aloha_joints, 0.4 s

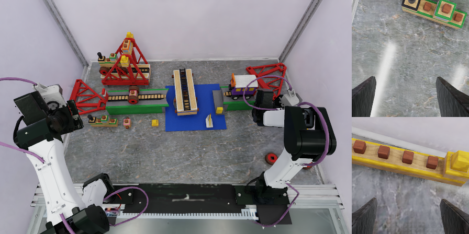R joints -3 103 41 20 67 37, 338 -471 66, 24 -93 -26, -96 -26 5, 58. L joints 31 53 62 -55 9 9, 217 407 231, 67 21 -71, 30 -95 -1, 54. Camera -110 4 850, 49 3 -87, 1 -100 -3
[0.537, 0.921, 1.083, -0.957, 0.164, 0.164, 0.63, -0.059, 1.791, 0.712, 0.346, 1.178, 0.643, 0.68]

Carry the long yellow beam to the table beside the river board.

[0.537, 0.921, 1.083, -0.957, 0.164, 0.164, 0.64, -0.168, 1.910, 0.853, 0.456, 1.246, 0.568, 0.68]
